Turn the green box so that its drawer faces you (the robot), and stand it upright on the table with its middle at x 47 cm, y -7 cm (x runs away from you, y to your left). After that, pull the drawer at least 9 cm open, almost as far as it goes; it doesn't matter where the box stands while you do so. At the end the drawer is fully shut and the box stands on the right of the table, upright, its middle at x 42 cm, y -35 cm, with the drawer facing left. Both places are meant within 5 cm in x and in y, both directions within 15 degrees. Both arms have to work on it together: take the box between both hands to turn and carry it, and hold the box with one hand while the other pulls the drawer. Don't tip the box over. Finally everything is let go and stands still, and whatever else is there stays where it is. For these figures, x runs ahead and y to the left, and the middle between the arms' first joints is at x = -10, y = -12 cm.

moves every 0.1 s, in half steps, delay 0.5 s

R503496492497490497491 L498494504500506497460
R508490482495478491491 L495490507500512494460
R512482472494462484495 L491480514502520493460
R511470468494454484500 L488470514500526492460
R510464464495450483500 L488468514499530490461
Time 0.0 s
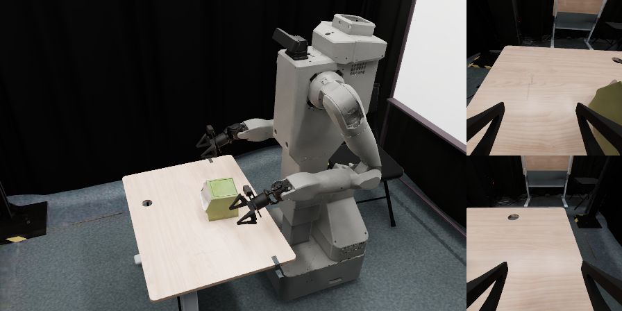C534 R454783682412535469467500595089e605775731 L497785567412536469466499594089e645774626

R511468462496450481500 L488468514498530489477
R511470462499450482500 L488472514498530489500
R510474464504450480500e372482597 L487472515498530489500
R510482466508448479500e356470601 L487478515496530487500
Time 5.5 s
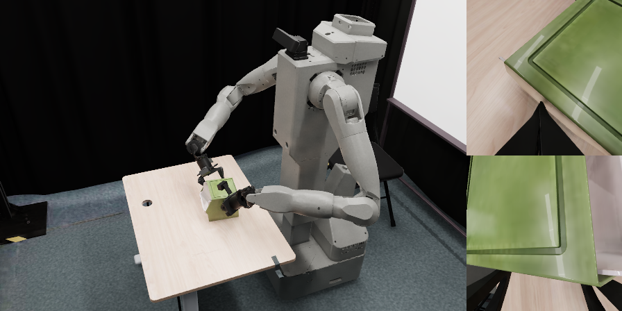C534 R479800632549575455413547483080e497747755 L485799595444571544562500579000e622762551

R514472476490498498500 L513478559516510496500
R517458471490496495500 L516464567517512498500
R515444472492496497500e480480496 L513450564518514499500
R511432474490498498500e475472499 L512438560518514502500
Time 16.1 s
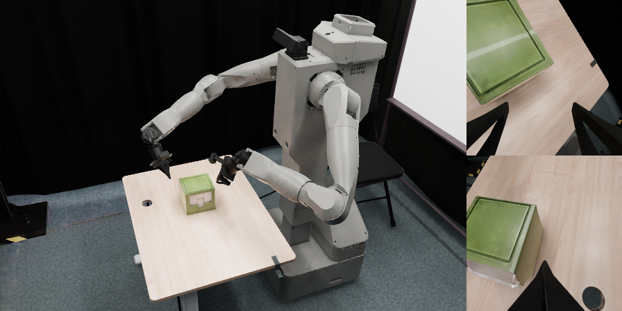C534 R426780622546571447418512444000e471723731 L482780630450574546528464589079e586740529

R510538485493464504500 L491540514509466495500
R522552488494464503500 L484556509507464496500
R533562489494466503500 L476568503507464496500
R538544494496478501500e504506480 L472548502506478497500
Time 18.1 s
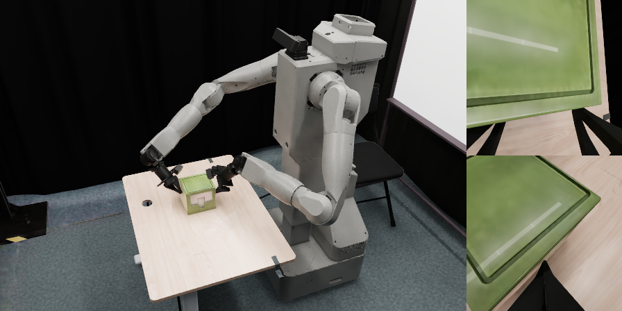C534 R437799620564571471461499408000e470724712 L472798634437575522474453584079e584758546

R531470507505492493500 L462438465495492513500e478476479
R528478507503492492500 L459444464495492513500
R525492509502492493500 L459460464494492514500
R529508511505492493500 L463474466494492511500
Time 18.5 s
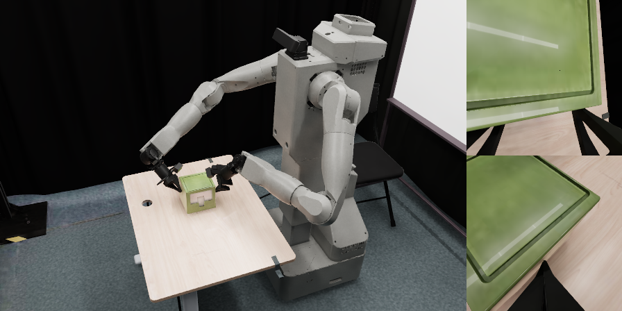C534 R437796620564571471461498408000e470723713 L472796634438575522475454585079e583757545

R532512511505492493500 L464476468494492511500
R532512511505492493500 L464476468494492511500
R532512511505492493500 L464476468494492511500
R532512511505492493500 L464476468494492511500
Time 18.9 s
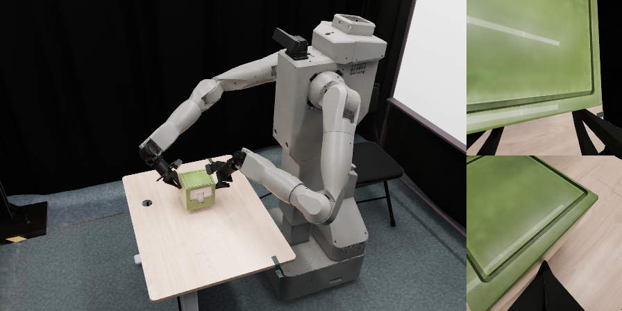C534 R437791619564571471460498408000e469721715 L472792634437575522475454585079e582755543

R531512510505492493500 L463476466494492511500
R532512508505500493500 L465476459494500511500
R535512508505506493500 L466476452494508511500
R535512508503518492500 L467476441497520511500
R537512507502524490500 L467474435497526511500
R541510506502528490500 L467472432495530510500
R545508505502526490500 L466470434495530510500
R548506505500526489500 L464470438497528511500
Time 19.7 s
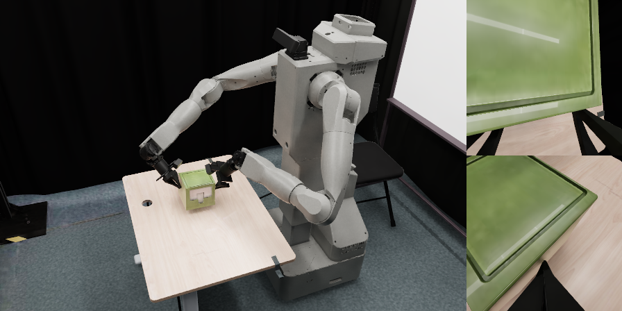C534 R437791619563571469458498409000e469721717 L472792633438575524477454586079e582754542

R552504501500526489500 L463470439498528513500
R557504499499526487500 L462470445500530511500
R558502495499524487500 L462470448498530510500
R561502492499524487500 L459468453500530511500
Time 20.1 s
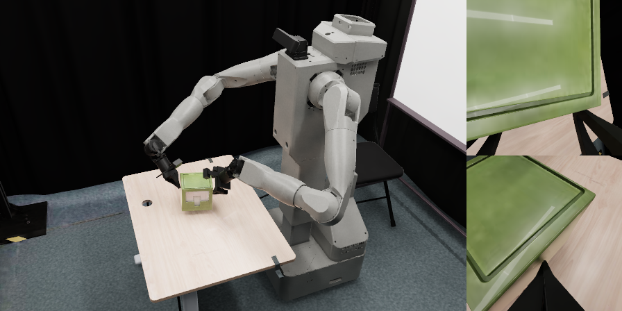C534 R436791620554571455438499422000e470721727 L474793626446575538498454589080e584746533

R564500490498524489500e529528546 L458468457502530511500
R567498487496524487500e531530545 L458466463502530511500
R571502489496522487500 L458468463501530510500
R574504489498522486500 L456466467502528511500e450448484
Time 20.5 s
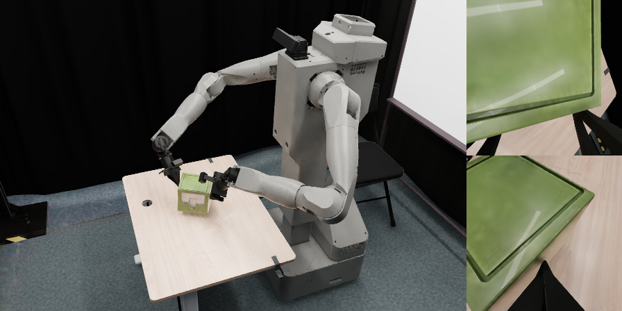C534 R436791621541571443420499440000e472722738 L474793617458575551520453586080e584737527

R571498486496522487500 L452464471504528513500e444444487
R571494483495520486500 L449462471504532513500e439446491
R573494479493520487500 L447458473505536512500
R573494476495522488500 L446460477504536513500
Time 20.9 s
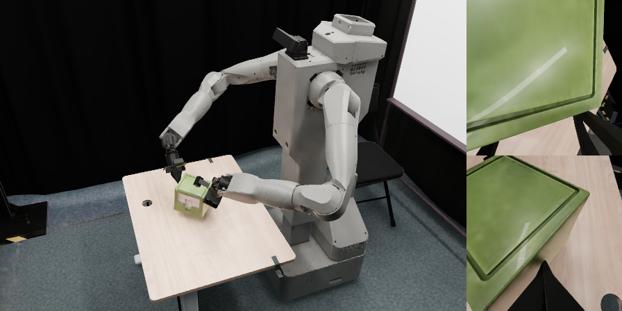C534 R437790621525571434407498463000e477725747 L473794609472575560540452578080e580731524

R575494475495524488500 L447464484505534512500
R579500473495524486500e541550511 L451470491507536510500
R580504469492524486500e542556504 L452474495507536510500
R582510468492524486500 L453478497507536510500
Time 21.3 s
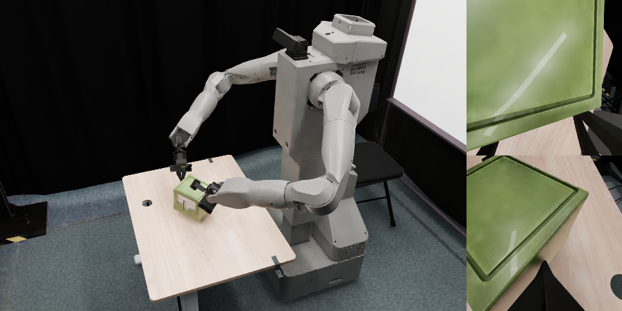C534 R439791621509571430401498486000e481728754 L472794602487574566556451567080e573723521

R583510464493522487500 L457480501508538509500
R578506460493516487500 L461480508507530507500
R571504459491510487500 L463480518508522506500e459518532
R562504464491498487500 L472482523508512506500e479528525
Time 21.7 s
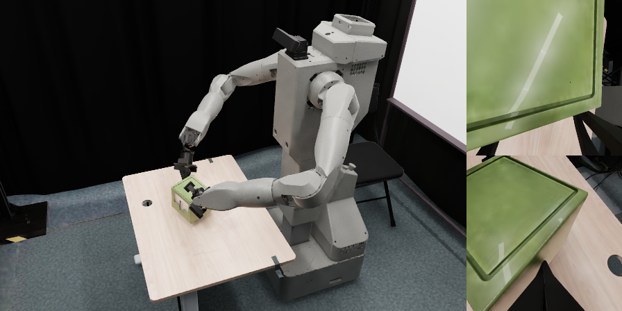C534 R441790621489571430401497512000e487734758 L467794594503574567572451550080e562717523

R559502467490492490500 L483492529510504505500
R549496468490490490500 L495500527507502502500
R539494472490492493500 L491496519504502502500
R529494476492492494500 L490496510501500501500
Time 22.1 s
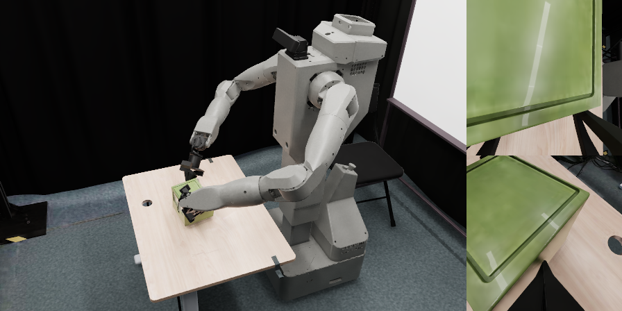C534 R444793621473571435406496534000e494742759 L463795589517574565581453533080e552715527

R525498483495494494500e493494498 L490500501500500503500e501512504
R517498501496496496500e494486511 L498500483e510512499
R505492520496496496500 L507500469500498503500
R514482539500488506500 L514474465504498507500
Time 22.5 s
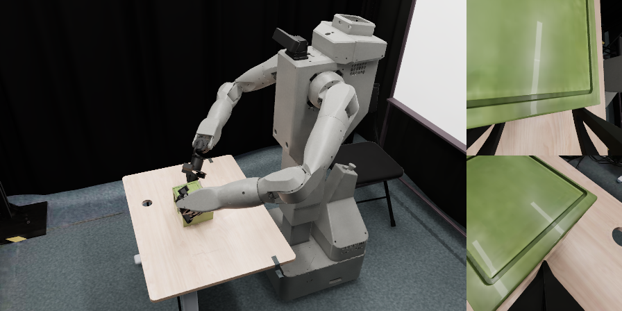C534 R445797622472572436407497537000e496744759 L462797588518574565583453530080e551719529

R523478555504484516500 L513444461505500514500
R522480550506486516500 L509446459505498514500
R532482544508482517500 L503450468502496517500
R547478536509476522500 L502450482504498519500
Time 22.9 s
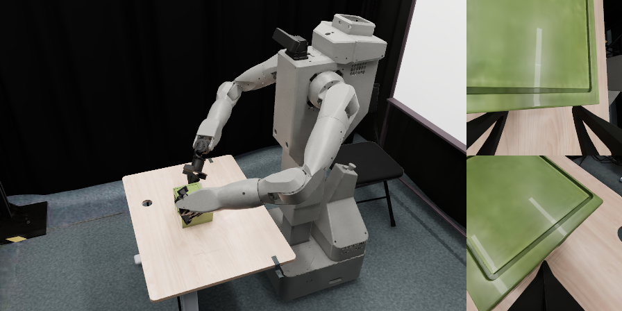C534 R447798622474571435406499535000e495742760 L461797586517574564584454530080e552720529

R564476528508474523500 L503446497504500519500
R560480526508476523500 L499452499504498519500e537498484
R555484512508474523540 L493460504502496520480e533504489
R552486501508474523540 L494474511499496520480
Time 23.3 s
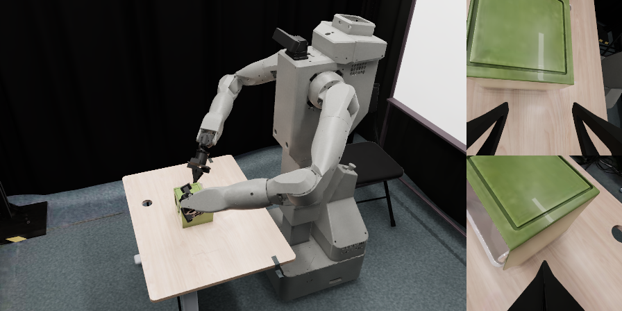C534 R451795630475571434404491527000e496737768 L463789582512573567587460529080e558717525

R542490480508474526535 L499494520498498518490
R541494465508474523515 L492496529499498520500
R531498457506478519500 L488500531498498518500
R521496456504484516500e484518465 L490504528497498514500
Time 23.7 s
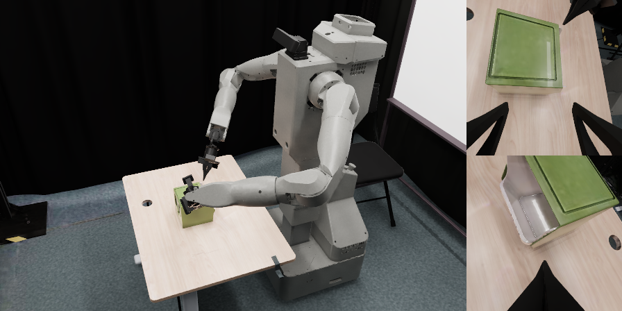C534 R462792635475571434404474509000e497731775 L462778581501572569591471529080e565714520

R513496464504488513500e488516470 L492508524498498510500
R515502472503490509500 L494506520498500507500
R509502483503494506500 L495504513
R505504487504494504500 L495502510498500504500
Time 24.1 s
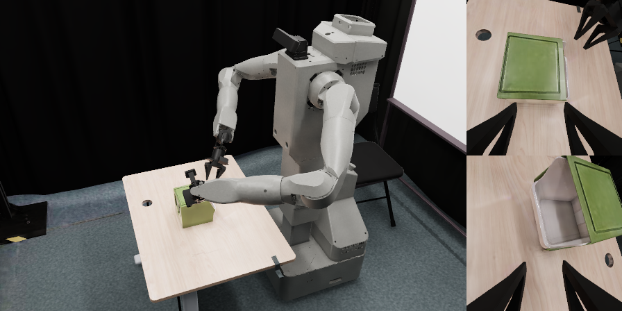C534 R472792632475571434411457487044e495729774 L459774585486571569594487533059e569715519

R502502487503494506500 L494502508498498507500
R502500485501496504500 L495502510498500507500
R506502486501496504500 L498504510
R506502486503494506500 L497504508498500504500
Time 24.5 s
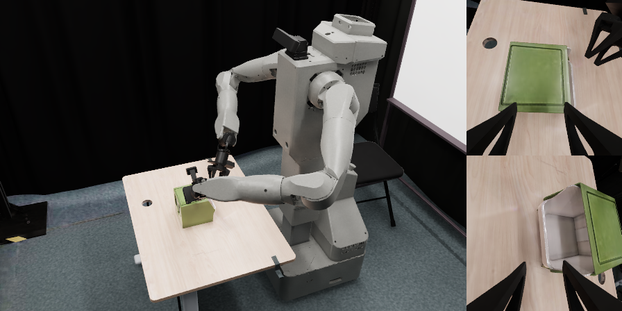C534 R476791625476570432416450479044e492732769 L457775589480571568594494534059e569717520

R505502487504496504500 L495504507
R499500493 L498502504
hold
hold
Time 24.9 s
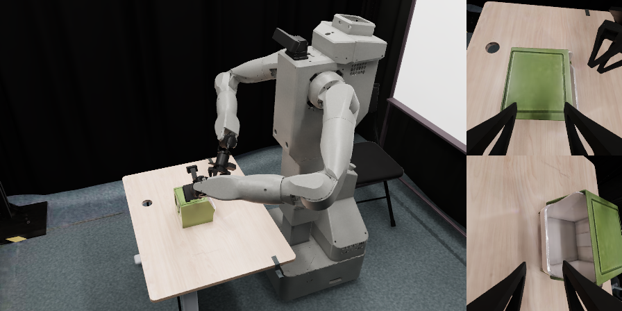C534 R477791623476570433419447474044e490732766 L456775592477570567594498534059e569718520

L500502497
L499502496
hold
hold
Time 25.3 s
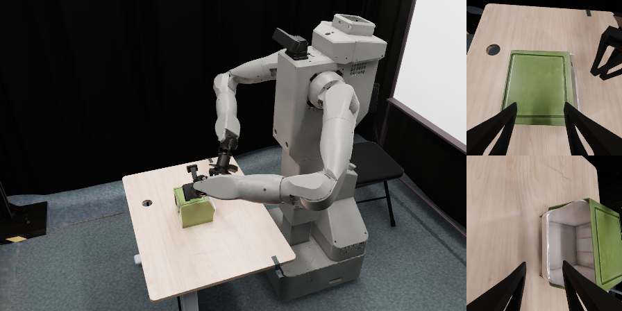C534 R478792620476570433421446471044e489732763 L455775593476570567594499534059e569718520

hold
R496508496 L495508513
R490516490 L489514526
R487526480 L483524543
R487530471 L482528552
R489536464 L486530541
R489540461 L493530531
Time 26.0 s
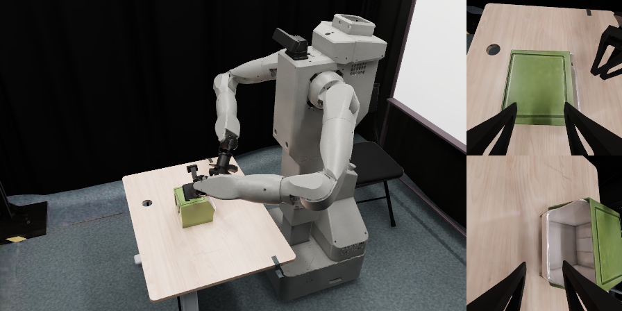C534 R477792621476570433421446471044e489733763 L455776593476570567594500534059e568719521

R493538463 L495526518
R497532465 L497522511
R500522473e508524476 L500518503
R498516480e509520483 L503516500
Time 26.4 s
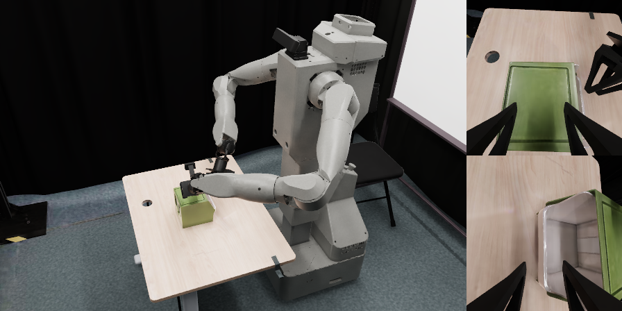C534 R473797617475571434421445472044e488735759 L451778602475570567594501534059e564721524

R505510490497500497463 L503514500
R504504496499500499463 L501514499
R504500499499500499478 L506520497497500500500
R503500497499500499493 L510526496496500498500
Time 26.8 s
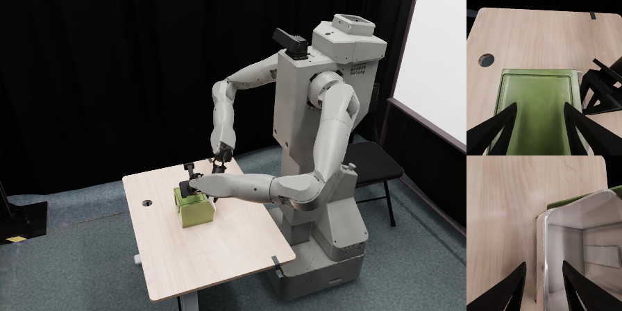C534 R471804611475571434421446471044e487739752 L450782606476570568594500533059e561724526

R503500497499500501493 L511522498
R501500499499500501493 L511518498
R517498503 L514524498
R531498510 L517530498496500493500
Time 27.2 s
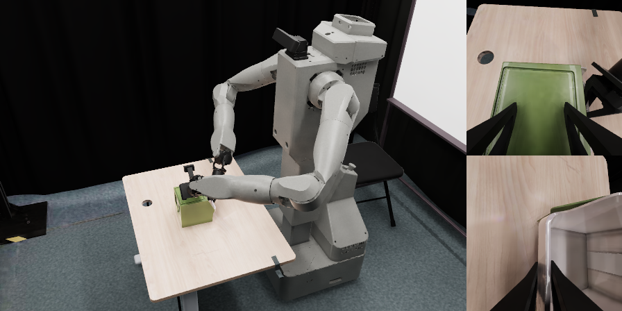C534 R471806609475571434421446471015e488741751 L450784605476570567594500534059e562724527

R555498518 L517528498496500493500
R570498522 L516528496496500493500e507514505
R577498527 L516526496497500494500e507514505
R577496527 L517528498497500494500
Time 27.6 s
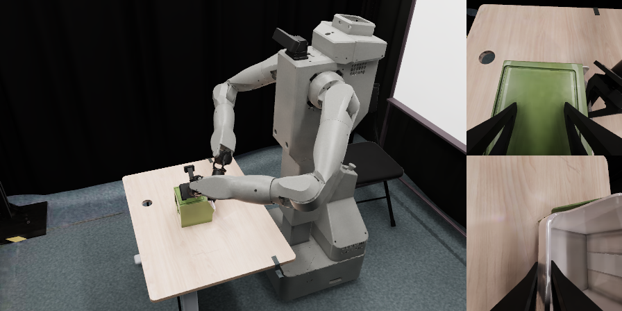C534 R471806609475571434421446471015e489741751 L450784605475570567594502534059e562724527

R564498522 L516526499497500494500
R550498519e529516522 L516526499497500494500
R532496511e523514516 L516526499497500494500
R525500509 L517526498497500494500
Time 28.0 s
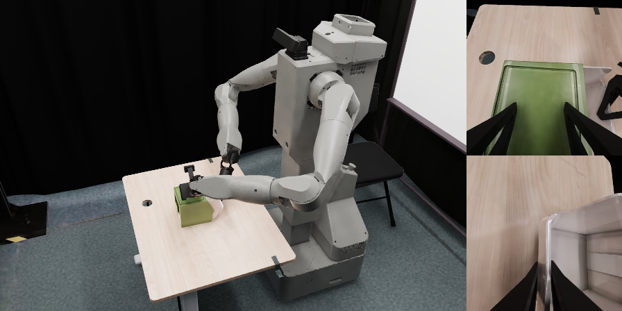C534 R482806613475571434421446472015e492743754 L450784605475570567594502533059e562725527

R510500505 L517526498497500494500
L516526499497500494500
L516526499497500494500
L516526499497500494500
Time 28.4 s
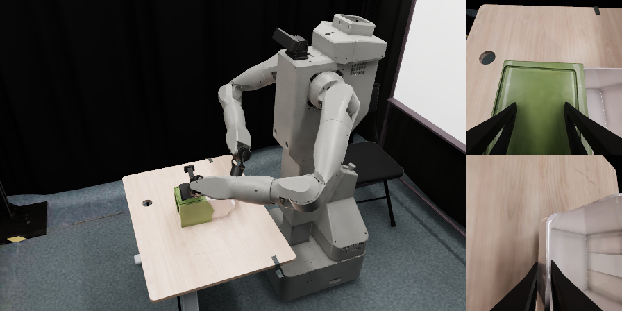C534 R494806617476571434421446472015e496745758 L450785605475570567594502533059e562725527

L516526499497500494500
L516526499497500494500
L516526499497500494500
L516526499497500494500
L516526499497500494500
L516526499497500494500
R482498495 L516526499497500494500
R468498489 L516526496497500494500
R447500481 L516526496497500494500
R426502473 L514526498497500494500
R418502470 L516526499497500494500
R419502471 L516526496497500494500
R433502475 L516528496496500493500
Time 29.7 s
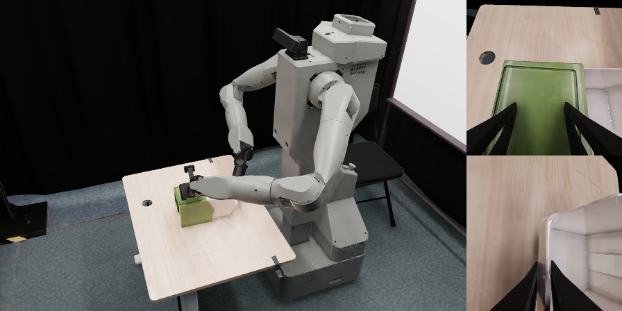C534 R495806618476571434421446471015e497746759 L450784605475570567594502533059e562725527

R446504480e490504477 L514526498496500493500
R462502483e495506483 L516526496497500494500
R474502486 L517528495497498491500
R483500491 L516526496499500493500
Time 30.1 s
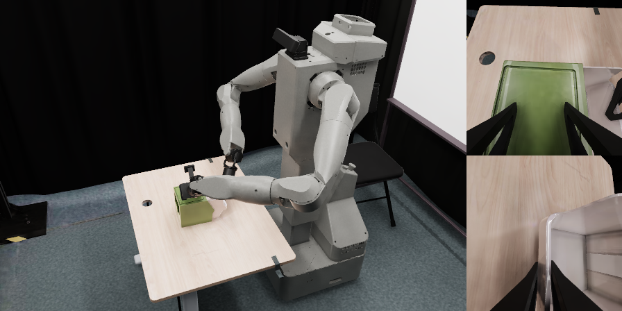C534 R482806613475570433421446472015e494744756 L450784605475570567594502533059e562725527

R488502492 L514526498497500494500
R490500493501500499528 L517526498496500493500
R492502494501500499528 L517526498496500493500
R497502497500500497519 L517526498499500493500
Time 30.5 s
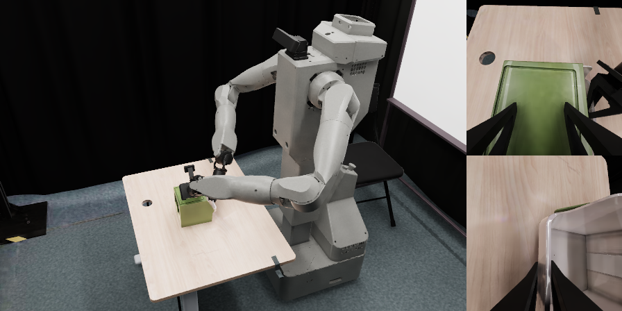C534 R472806610475570433421446472015e491743752 L450784605475570567594503533059e562725527

R504502499 L517526501499500493500
R506504500 L517526501497500494500
R507504499 L518526499497500494500
R504502499 L518526499497500494500
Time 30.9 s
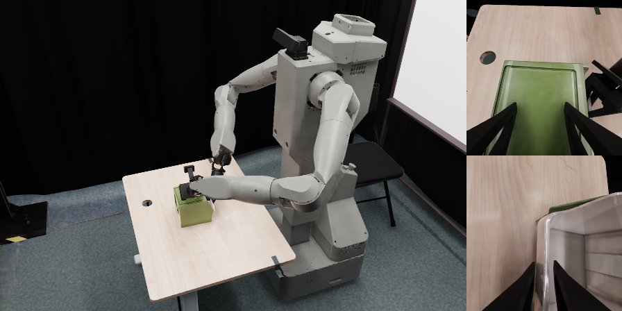C534 R469806609475570434421445472030e491744751 L450785605474570567594502534059e562725527

R517494512 L510508505499500496500
R526484522 L503488509503500497500
R530462541 L506474497
R525448559 L509460483
R509434571498500489500 L513456461500486500500
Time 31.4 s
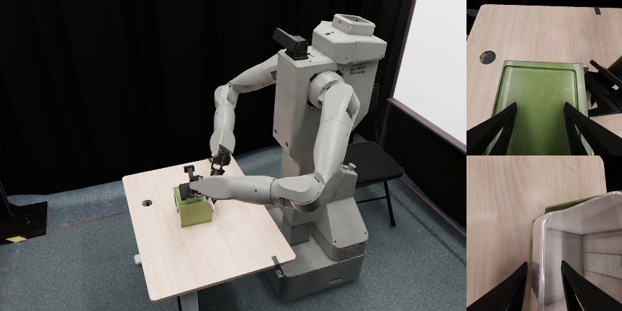C534 R469806608475570433422445472041e491743751 L450785605474570567594502534059e562725527

R496430575494498479500 L509454445500472503500
R479438569491498476500 L516470441500466500500
R472448561491498473500e517458563 L523490446500464497500
R464460547494496470539 L529502454500464497460e568512486
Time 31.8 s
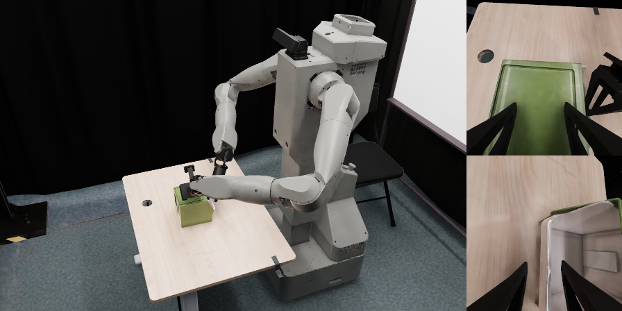C534 R473802611476570433421445471041e491742754 L450784605476571566594501534059e562725527

R456468538497496470539 L530502459501464499460e568514488
R439482529501496469524 L530508461501464499460
R423478517500498470505 L535512467503466497476
R399476503500498473500 L537514469503464497494
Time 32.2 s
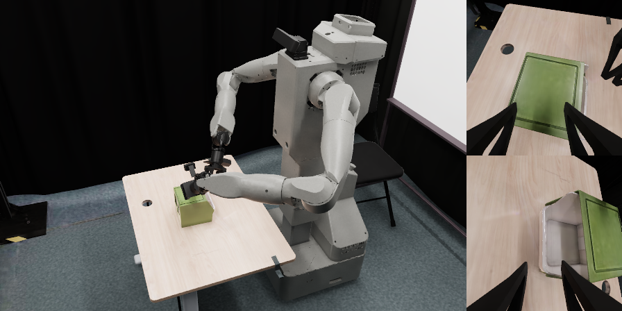C534 R473788626488569429414457472041e493732770 L452775594462570560586502552059e572722521

R397480495501496472500 L537514466501464499500
R413486488502496476500 L531512474501472499500
R428488487504498480500e474512448 L526512481503478497500
R464490490502498490500e488512470 L513506491501486499500
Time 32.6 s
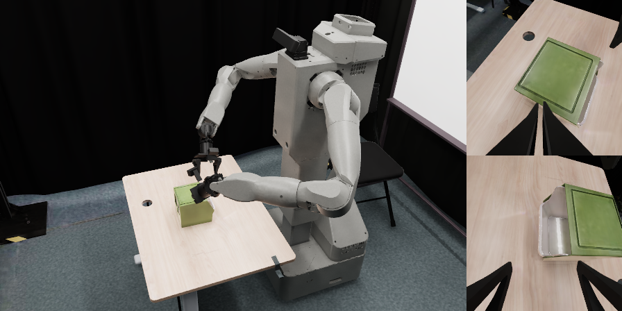C534 R465783633508569428407478469079e492727773 L456776586448570548569502572003e584724519

R490496490 L506500500
R513510499 L500496503
R508508503 L497492500
R504502502 L497494500
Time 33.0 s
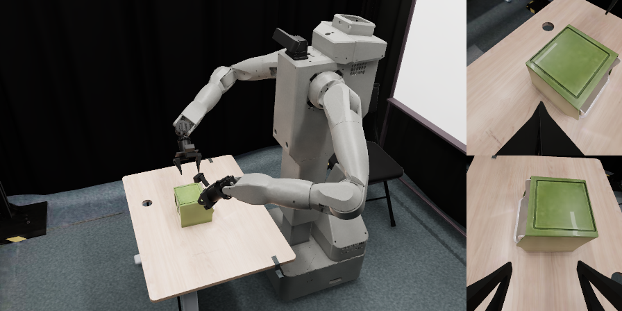C534 R446780633522568430406497467079e486726766 L462778579438570535550501586000e594725518

L497496500
hold
hold
hold
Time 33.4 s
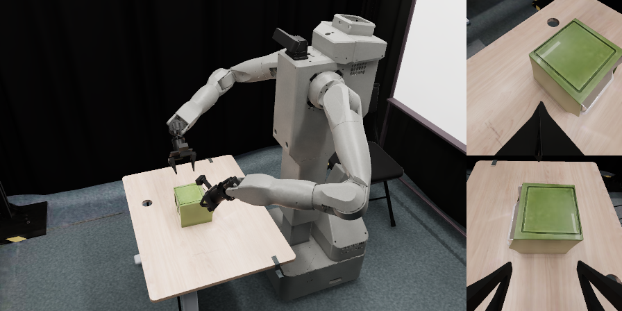C534 R442778631524566429406499467079e485727762 L464780578438571533547500588000e597725518

R503520500500502500500 L497516500500502500500
R503538497 L493536501500504500500
R506562492500506500500 L491556511500506500500
R508576488499506499500 L490576510499506499500
R510550488 L494550511
R511548482501502499500 L494548520
R505556473 L491558525
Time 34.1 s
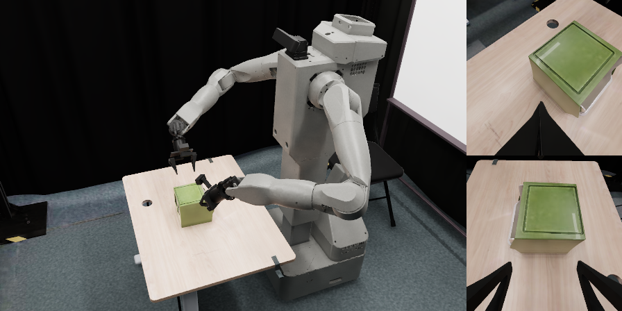C534 R443778632524567429406499467079e485727762 L463779579437571533547500588000e596725518

R501538475 L492544521
R507518472e507524478 L498530527
R511510471e505522479 L496514528
R508504473 L493506522
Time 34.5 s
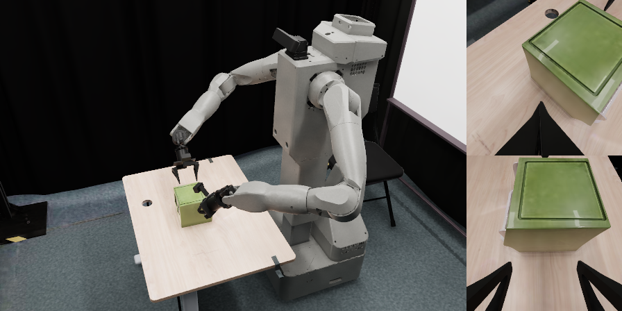C534 R446792631523567430405501469079e487732760 L461791580439571535550500587000e593730521

R506502480 L495504515
R499500487 L498502513e498514510
R499500490 L500502508e501512507
R497500491 L501504510
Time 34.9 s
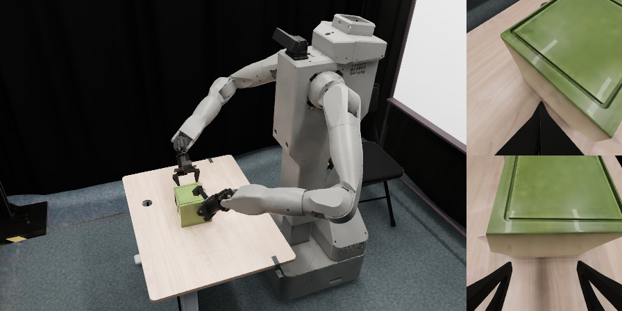C534 R446798626522567429405500470079e487736756 L459798584439571536550500587000e590734524

R499500490 L502508511
R499500487 L501508513
R501500486 L502508517
R508494479496500498500 L507504534506506497500
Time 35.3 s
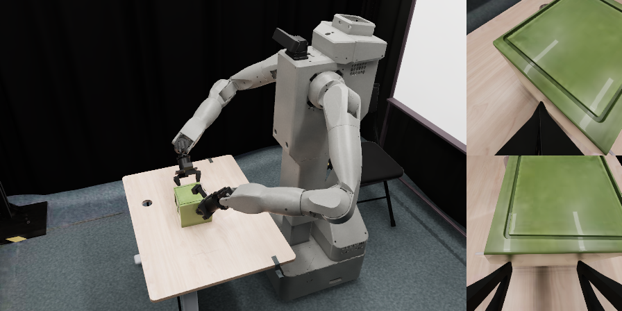C534 R448798623523567429405500469079e488738754 L458798586438571535550501587000e589736525

R517488471493498498500 L511498550511510498500
R518472467493498498500 L512486560514512498500
R520458463490498498500 L512470568516514499500
R520446463490498498500 L512456566516512499500
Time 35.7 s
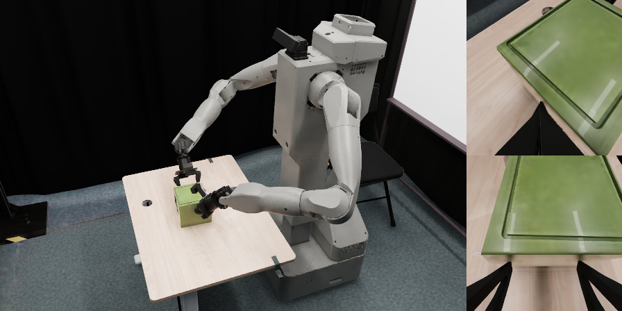C534 R448798622523567429405500470079e488738753 L457797586437570533549502587000e589737525

R518434467490496498500 L510444564517512501500
R514438465489496500500 L507452564515512502500
R510448464486496499500 L505468561514512503500
R516462464487496498500 L508484561514512501500
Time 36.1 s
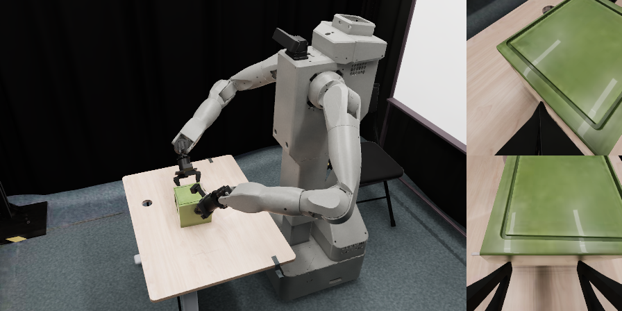C534 R448798622523568430405501470079e487738753 L457797586438571533549502587000e588737525

R518468464489496497500 L509486563514512501500
R518468464489496497500 L509488563514512501500
R518468464487496498500 L510488561514512501500
R518468464487496498500 L512490563514512501500
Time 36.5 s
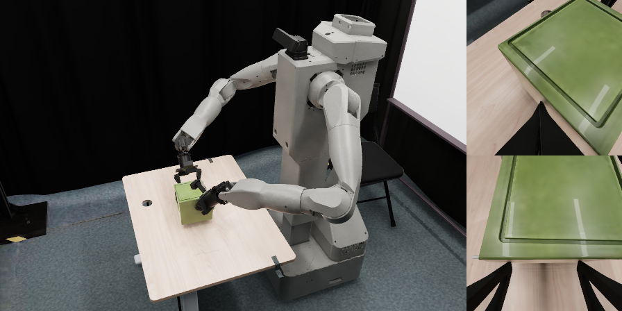C534 R448795623523569431404502471079e487737754 L457792587439572533549502587000e589735524

R518468464487496498500 L512490563514512501500
R519464477487504498500 L506484574514518501500
R520460492487512498500 L500480585514526501500
R521460514489522500500 L492482606516538499500
R517462530489530500500 L487484618517546501500
R516466535489536500500 L487486627518550499500
R516470537490536501500 L488486628517550498500
R510474537490536504500 L489488630514550498500
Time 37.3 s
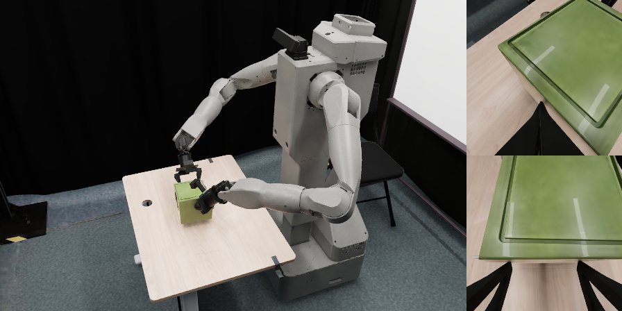C534 R449794624520569430404502474079e488737757 L457791587440572534552502586000e587735525

R506470538490536504500 L491486631514550498500
R501470537491536505500 L494486631516550496500
R499470537491536505500e552502544 L497488629514550495500e419512551
R496470537491536505500e551504540 L499488629513552496500e419514556
